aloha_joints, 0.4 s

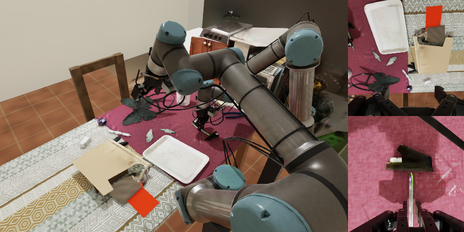R joints 113 -73 122 -139 -90 23, 389 5 17, 0 1 -100, -1 100 1, 19. L joints 73 -126 112 -102 -81 -15, 371 378 415, 46 2 -89, -1 100 2, 88. Camera -199 759 875, 57 -52 -63, -67 -74 0
[1.280, -2.204, 1.962, -1.785, -1.420, -0.257, 1.00, 1.970, -1.277, 2.134, -2.429, -1.570, 0.395, 0.22]

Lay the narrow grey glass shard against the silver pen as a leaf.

[1.280, -2.204, 1.962, -1.785, -1.420, -0.257, 1.00, 1.974, -1.334, 2.094, -2.331, -1.570, 0.399, 0.22]
